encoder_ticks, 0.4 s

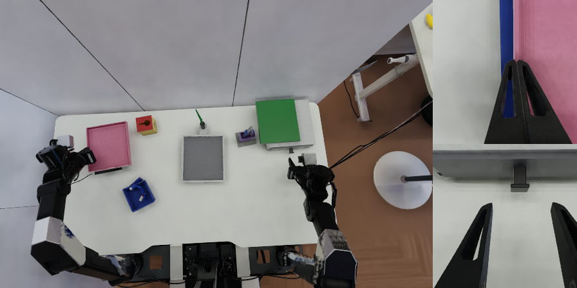R joints -10 97 -46 -9 9 -6, 388 -370 81, 74 1 -67, 1 -100 0, 46. L joints 16 114 -92 25 -5 6, 469 446 110, 64 9 -77, 13 -99 -1, 3. Camera 286 -58 960, 20 0 -98, -5 -100 -1
1939,3147,1524,1940,2154,1984,46,2226,3350,1001,2335,1988,2117,3

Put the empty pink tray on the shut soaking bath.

1939,3147,1524,1940,2154,1984,45,2265,3377,1002,2311,1965,2134,0
